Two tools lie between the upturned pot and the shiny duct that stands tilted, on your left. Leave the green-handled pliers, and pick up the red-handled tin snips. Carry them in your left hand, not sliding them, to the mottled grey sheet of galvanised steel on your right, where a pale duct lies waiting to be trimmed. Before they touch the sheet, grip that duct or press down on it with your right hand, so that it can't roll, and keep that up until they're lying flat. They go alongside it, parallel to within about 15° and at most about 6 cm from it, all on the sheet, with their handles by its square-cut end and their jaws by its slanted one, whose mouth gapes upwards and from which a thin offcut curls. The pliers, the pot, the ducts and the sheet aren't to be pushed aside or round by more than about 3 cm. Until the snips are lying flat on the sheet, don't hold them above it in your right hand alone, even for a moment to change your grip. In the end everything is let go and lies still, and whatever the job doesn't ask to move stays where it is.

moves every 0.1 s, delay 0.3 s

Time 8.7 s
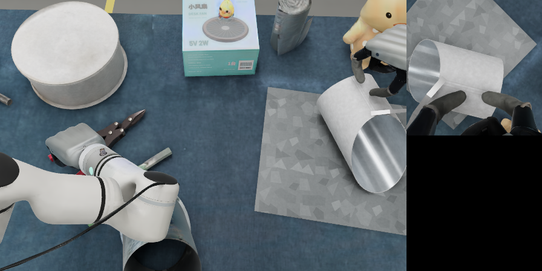C565 R571651346484598489444500583020e594559271 L438685318505600495430507571027e438596276

L500500500500500500491
L501499500500500500491
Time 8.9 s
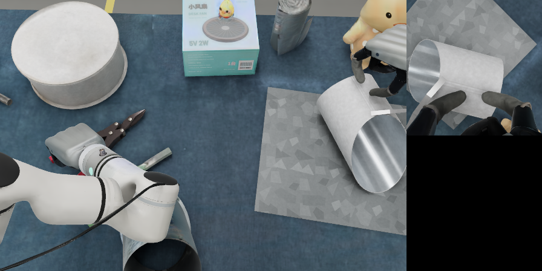C565 R571651346484598489444500583020e594559271 L437685318504600496430506571013e438596276

hold
L501495500e502492506
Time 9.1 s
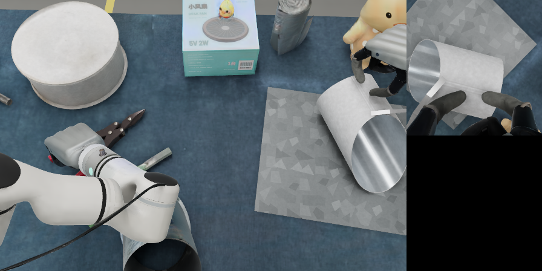C565 R571651346484598489444500583020e594559271 L437685318504600496430505571014e438597275

L501491500e501489508
L499486502
L498482503
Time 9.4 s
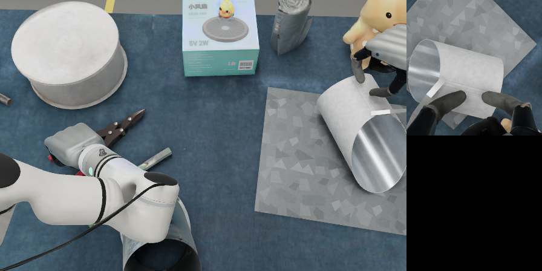C565 R571651346484598489444500583020e594559271 L437685318504600496430505571014e438597275

L498487503
L499494503
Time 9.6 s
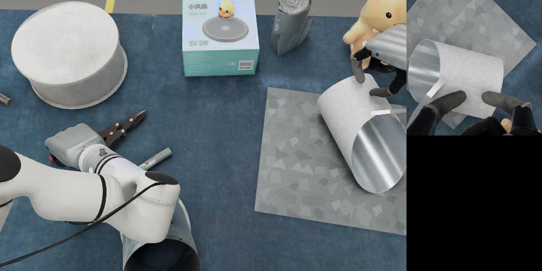C565 R571651346484598489444500583020e594559271 L438684317505600495430507571014e439594277

L499498502
L499498503
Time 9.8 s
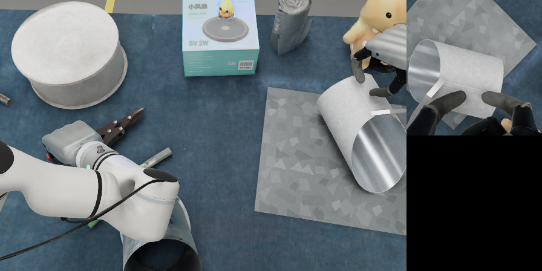C565 R571651346484598489444500583020e594559271 L438680317504600495430506571014e437593278

L499498503
L499498502
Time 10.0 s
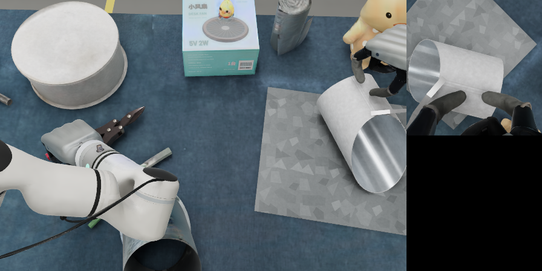C565 R571651346484598489444500583020e594559271 L438680317504600496430506571014e437592278

L500498502
L500498502
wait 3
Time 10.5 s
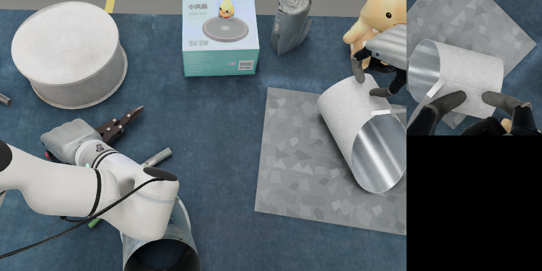C565 R571651346484598489444500583020e594559271 L438680318504600496430506571014e437592278

R499502500 L512494501500507500491
R499505500 L524488501500513500491
R500507500 L535483501500519500491
R501507500 L539480501500522500491
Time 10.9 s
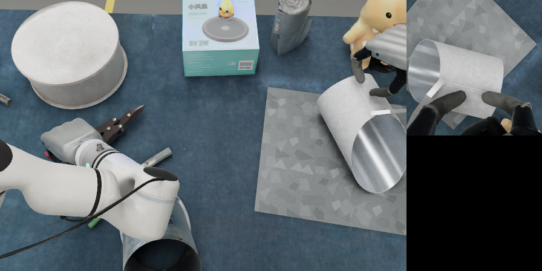C565 R571651346484598489444500583020e594559271 L438679318504600496431505572014e437592279

R501506500 L544479502499524500491
R501505499 L546480502499525501491
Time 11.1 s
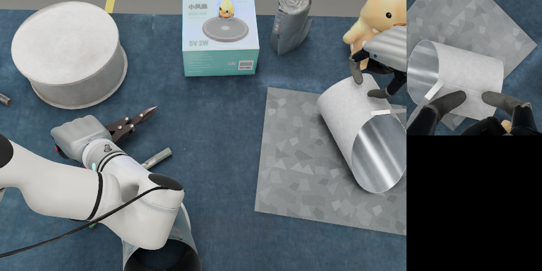C565 R570652346484598488444500583020e594560271 L442677318504600496436506577014e438591279

R502505499 L548483502500526500491
R502505499 L549487501500526500491
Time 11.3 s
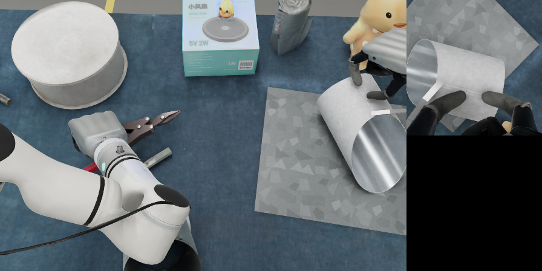C565 R570654346484598488444500583020e594561271 L453672319503600495453506588014e439587281

R501503499 L548491501499526500491
R501503498 L549494501499526500491
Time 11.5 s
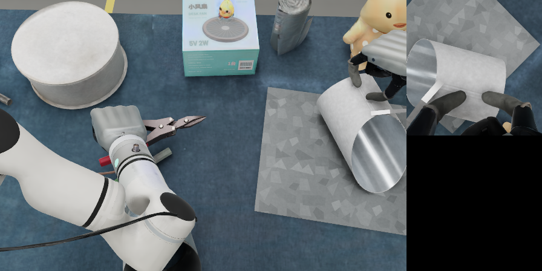C565 R570655346484598489444500583020e593562271 L462668319501600494469506595014e442584283

R502503499 L549498501500525500491
R502503499 L550501501499525500491
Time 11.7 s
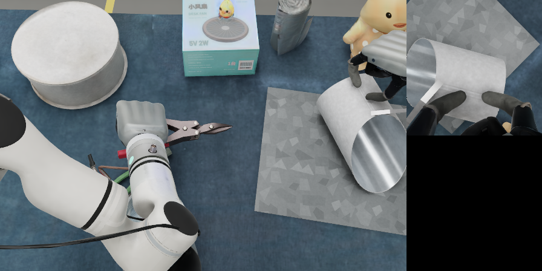C565 R570655346483598489443500582020e593563271 L472666320500600494488506599014e444580284

R502503498 L549505501499526500491
R502503498 L549507502500526500491
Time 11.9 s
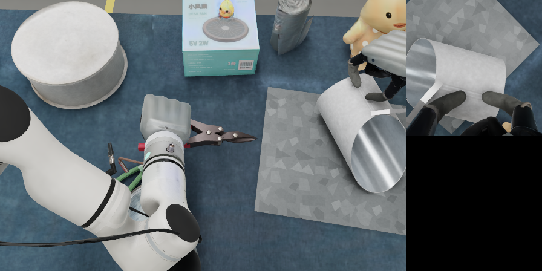C565 R570655346483598489443500582020e593563271 L479665321499600494501506600014e445578285

R502503498 L549509501500526501491
R502503498 L551510501499526500491
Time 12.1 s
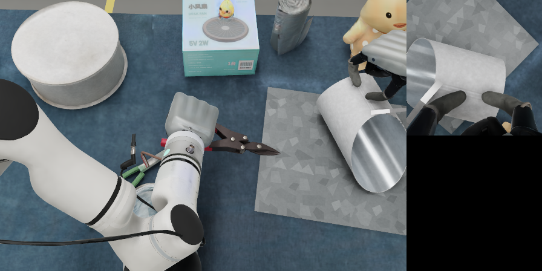C565 R570655346483598489444499583020e593563271 L492665321497600494524507597014e448576285

R502503498 L550511500499526500491
R502503498 L549512500499525501491
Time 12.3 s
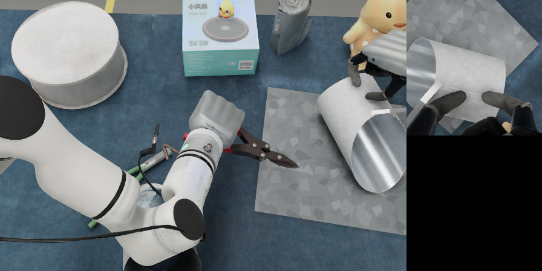C565 R570655346483598489444499583020e593563271 L502666322496600495541507591014e450575285

R502503498 L545514499499523501491
R502503498 L542515499499522500491
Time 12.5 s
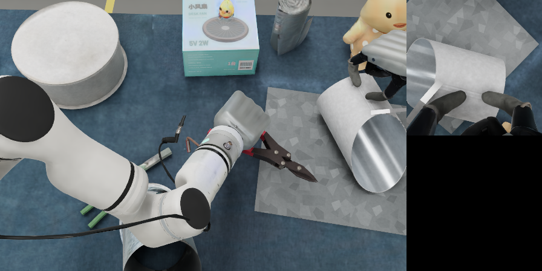C565 R570655346483598489444499583020e593563271 L513668323495600495557507582014e452574285

R502503498 L534517500499518500491
R502503498 L528518500499515501491
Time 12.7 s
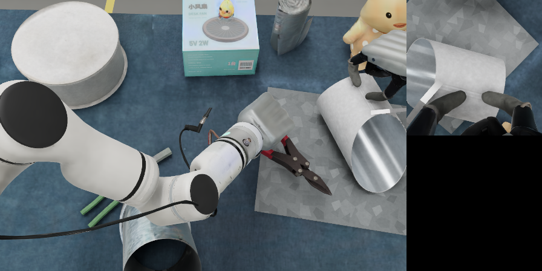C565 R570655346483598489444499583020e593563271 L523671324494600496570507571014e455575284

R502503498 L518519500499510501491
R502503498 L511519500499506501491
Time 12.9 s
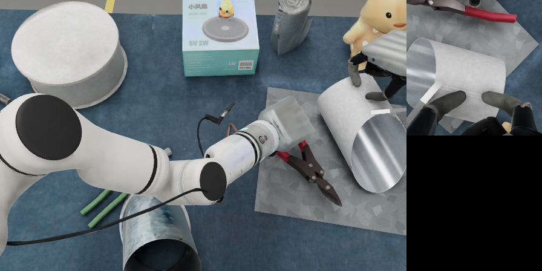C565 R570655346483598489444499583020e593563271 L532673324493600497580507559014e457579283

R502503498 L504512499
R502503498 L500505498
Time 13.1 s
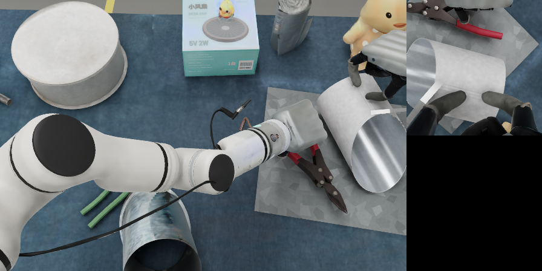C565 R570655346483598489444499583020e593563271 L536676325493600497585507553014e459582281

R502503498
R502503498 L499501499
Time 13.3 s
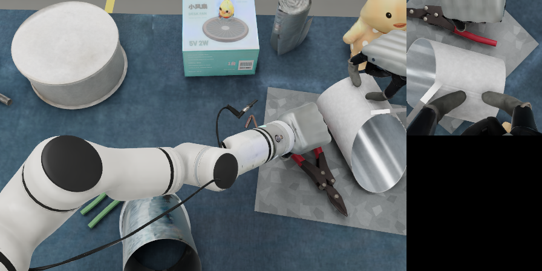C565 R570655346483598489444499583020e593563271 L539680325492600497587508548014e460589277

R502503498 L499502498
R502503498 L499502498
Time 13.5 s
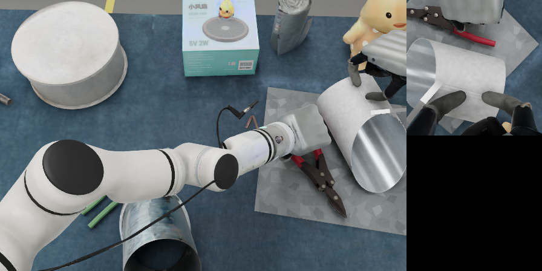C565 R570655346483598489444499583020e593563271 L539680325492600497587508548014e460589277

R502503498 L500501498
R502503498
R502503498
R502503498
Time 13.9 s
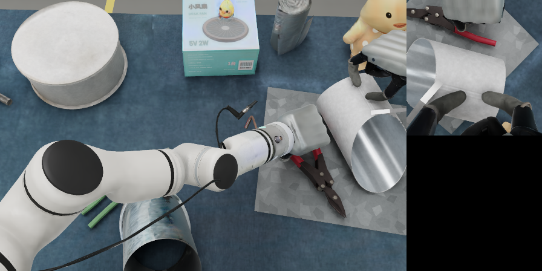C565 R570655346483598489444499583020e593563271 L539681325492600497587509548014e460590276

R502503498
R502504498 L502503501
R502504498 L503506503
R502504497 L502507502
R502504497 L500507501
R502504497 L499505501
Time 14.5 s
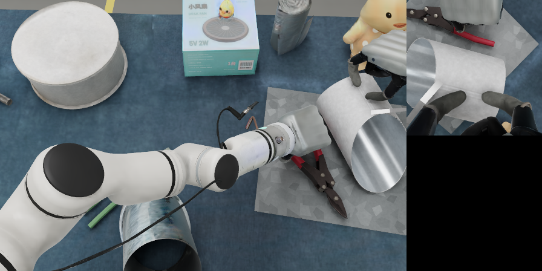C565 R570655346483598489444499583020e593563271 L540681325492600497587509548014e461590276

R502504497 L499504504503503502491
R502504497 L500502504502502502491
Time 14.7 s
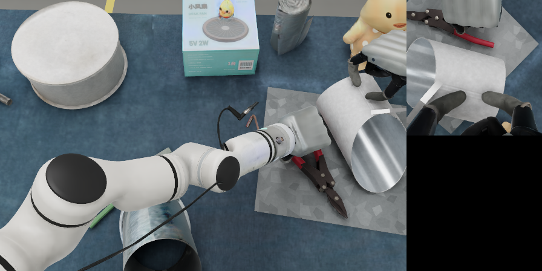C565 R570655346483598489444499583020e593564271 L540683325493600495587509549014e462593274

R501504497 L499501504503503503491
R501504498 L499500502502502501491
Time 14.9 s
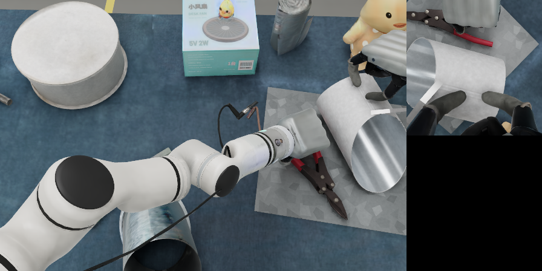C565 R570655346483598489444499583020e593564271 L540684324493600494587509549014e463593274

R502504498 L498500502e497502500
R502504498 L498501501
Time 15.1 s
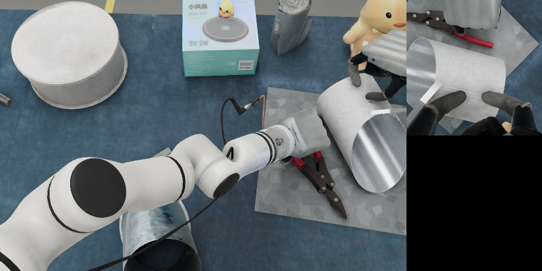C565 R570655346483598489443499583020e593564271 L540684325492600495587509549014e465591273

R502504497
R502504497
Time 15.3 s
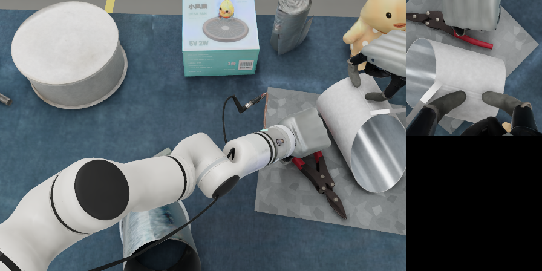C565 R570655346483598489444499583020e593564271 L540684325492600496587509548014e466591273

R502504497
R502504498
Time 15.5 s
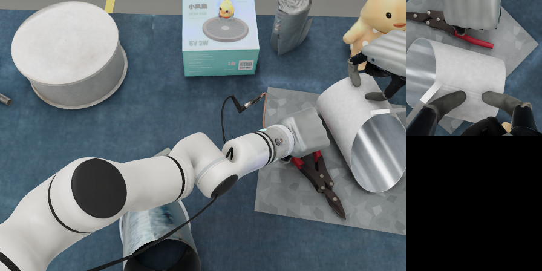C565 R570655346483598489444499583020e593564271 L540684325492600496587509548014e465591274

R502504498
R502504498
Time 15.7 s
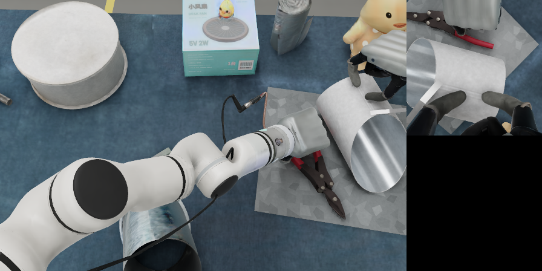C565 R570655346483598489444499583020e593564271 L540684325492600497587509548014e466591273

R502504497 L499500500500500500522
R502504497 L499500500500500500522
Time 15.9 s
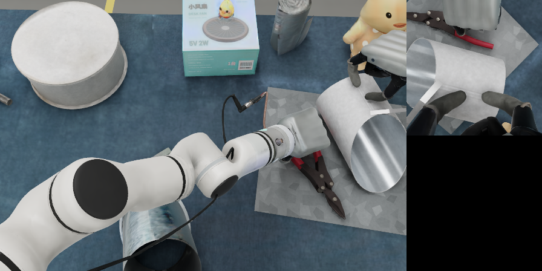C565 R570655346483598489444499583020e593564271 L540684325492600497587509548014e466591273

R502504498 L499500500500500500517
R502503498 L501499500500499500505
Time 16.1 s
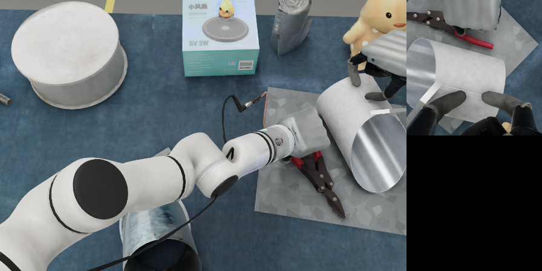C565 R570655346483598489444499583020e593564271 L540684325492600497587509548014e466591274

R502504498 L500492500
R502504497 L501484499
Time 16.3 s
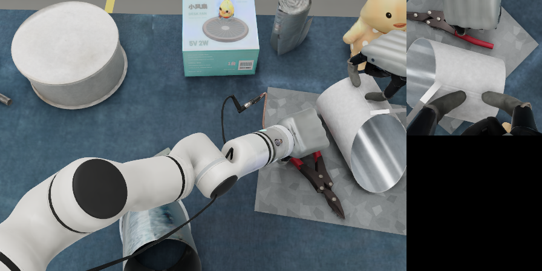C565 R570655346483598489444499583020e593564271 L540684325491600497587509548022e465591274

R502504497 L498475501
R502504498 L495470501
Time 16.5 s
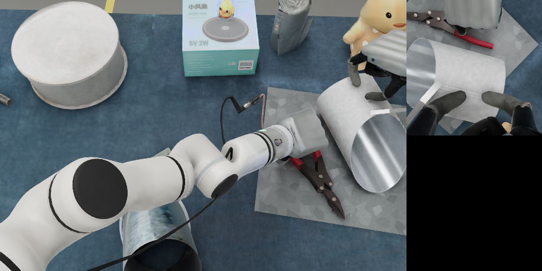C565 R570655346483598489444499583020e593564271 L539685325491600497587509548024e465591274

R502503498 L479472501
R502504498 L464477502
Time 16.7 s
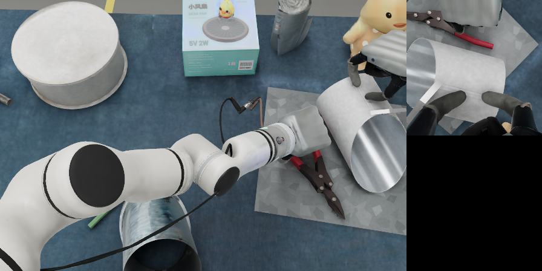C565 R570655346483598489444499583020e593564271 L539680325491600497587509548024e465585277

R502497497 L452484503
R502490497 L448487503
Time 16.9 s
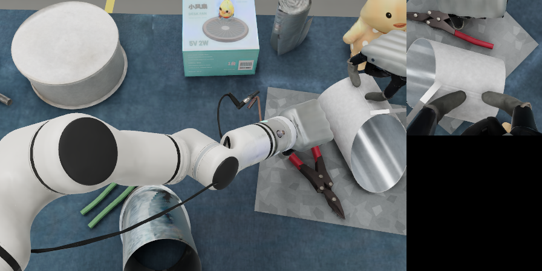C565 R570655346483598489444499583020e593564271 L538674325492600497587509548024e463577281

R504476495500501500525 L451490502
R504466494501500500525 L456490502
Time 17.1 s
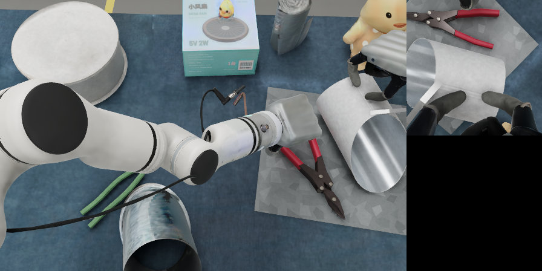C565 R570655346483598489444499583020e594563271 L530670324492600496587509548024e457570285

R506466490501500500523 L462492502
R506472485500500500515 L465494502
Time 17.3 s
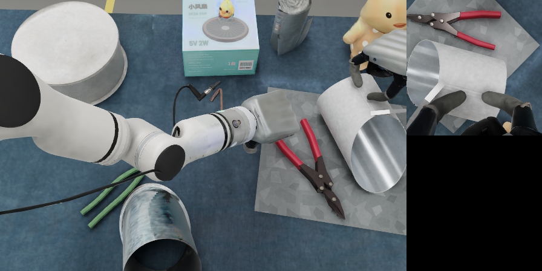C565 R571652345483598488444500583024e594559271 L520667325492600496587509548024e448567287

R504485489500501500508 L480496502
R503495497 L493499502e499495500
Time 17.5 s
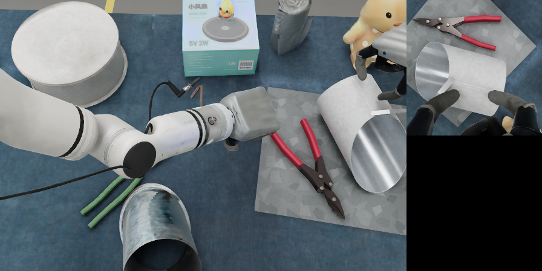C565 R571645343483598489444500583040e596553269 L511665325492600496587509548024e440564288

hold
hold
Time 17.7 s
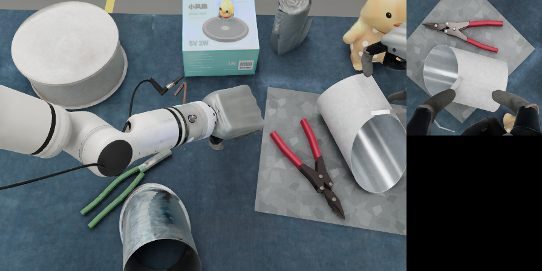C565 R572641341483598489444500583048e597548267 L506664325492600497587509548024e435563288

hold
hold
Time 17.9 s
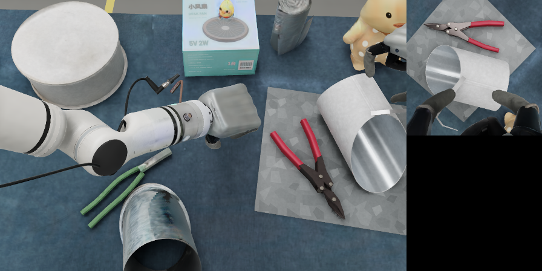C565 R572640340484598489444500583048e597547267 L505664325492600496587509549024e435562288

hold
hold
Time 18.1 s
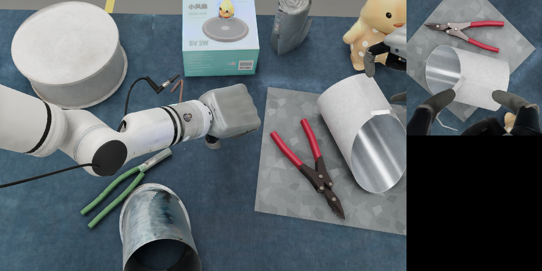C565 R572640340483598489444500583048e597547267 L505664325492600496587509548024e435562288

hold
hold
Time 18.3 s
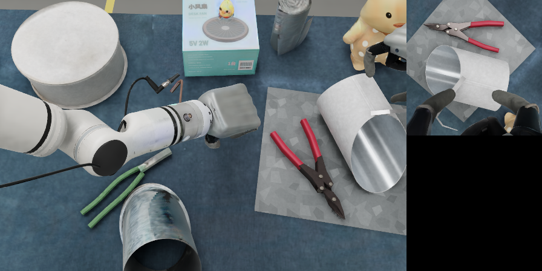C565 R573640340483598489444500583048e597547267 L505664325492600497587509548024e435562288

hold
hold
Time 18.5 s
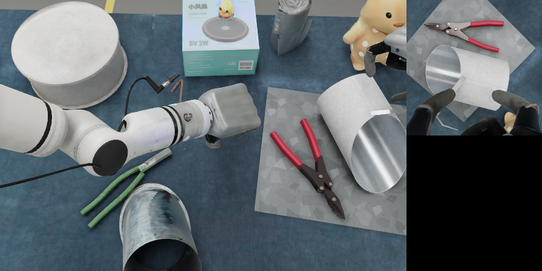C565 R573640340483598489444500583048e597547266 L505664325492600497587509548024e435562288

hold
hold
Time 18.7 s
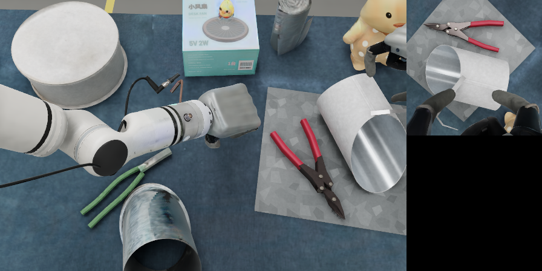C565 R573640340483598489444500583048e597547266 L505664325491600497587509548024e435562288

hold
hold
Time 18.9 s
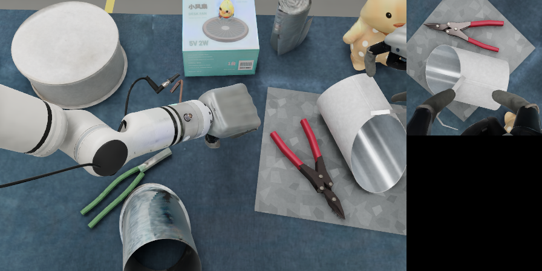C565 R573640340483598489444500583048e597547266 L505664325491600497587509548024e435562288

hold
hold
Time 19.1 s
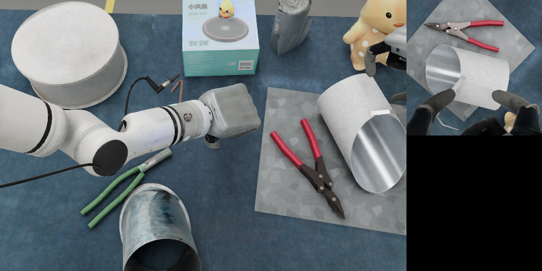C565 R573640340483598489444500583048e597547266 L505664325491600497587509548024e435562288

hold
hold
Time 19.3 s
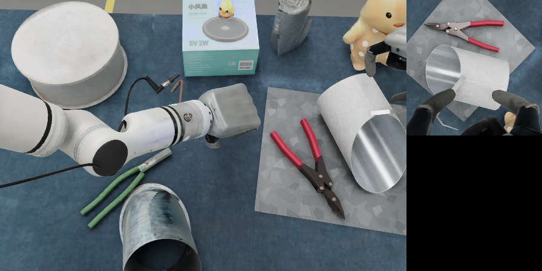C565 R573640340483598489444500583048e597547266 L505664325491600497587509548024e435562288

done
